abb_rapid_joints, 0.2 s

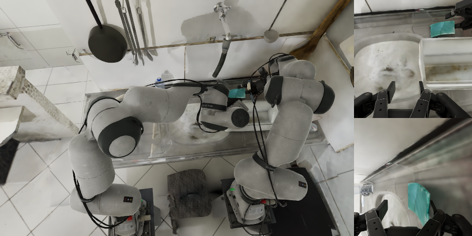R joints -23 43 -8 -100 62 112 -57, 615 -441 61, 26 72 -64, -11 -64 -76, 79. L joints -11 25 -56 -117 63 131 -98, 358 -232 198, 46 -6 -89, -13 -99 0, 50. Camera -104 36 1135, 47 -3 -88, -11 -99 -2
T_ROB_R: MoveAbsJ [-22.6,42.9,-7.8,-99.5,61.8,112.2,-56.8], vmax, fine, tool0;
T_ROB_R: g_MoveTo 79.3;
T_ROB_L: MoveAbsJ [-10.6,25.3,-55.8,-117.1,63.0,131.0,-97.9], vmax, fine, tool0;
T_ROB_L: g_MoveTo 49.8;

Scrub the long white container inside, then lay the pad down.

T_ROB_R: g_MoveTo 80.0;
T_ROB_L: g_MoveTo 49.6;
